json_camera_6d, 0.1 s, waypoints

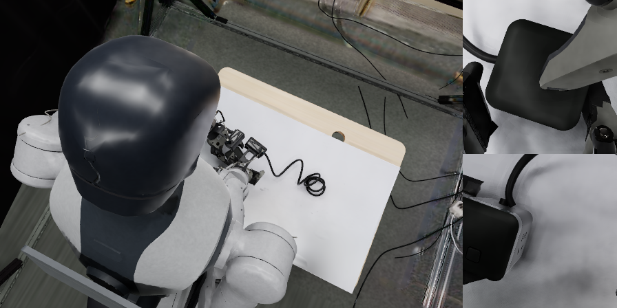R 56 38 1256, 25 -27 93, 79 61 -4, 121. L 8 3 1297, 60 63 49, -62 75 -21, 69. Camera 1291, 0 -26 -96
{"right": {"position": [0.056, 0.038, 1.256], "rotation": [0.560, -0.744, -0.365, 0.789, 0.613, -0.038], "gripper": 0.121}, "left": {"position": [0.008, 0.003, 1.297], "rotation": [0.503, 0.185, -0.844, -0.623, 0.755, -0.205], "gripper": 0.069}}

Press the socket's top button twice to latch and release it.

{"right": {"position": [0.056, 0.041, 1.259], "rotation": [0.559, -0.747, -0.361, 0.790, 0.612, -0.041], "gripper": 0.121}, "left": {"position": [0.007, 0.002, 1.297], "rotation": [0.503, 0.184, -0.844, -0.627, 0.750, -0.211], "gripper": 0.050}}
